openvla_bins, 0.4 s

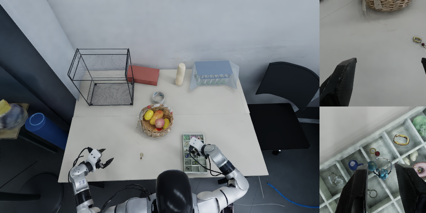R 186 251 1001, -47 16 87, 55 -71 43, 25. L -269 249 900, 58 -31 76, 74 59 -32, 63. Camera 1056, 1 -48 -88

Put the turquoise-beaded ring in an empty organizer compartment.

140 131 137 128 132 135 0 128 128 128 128 128 128 200
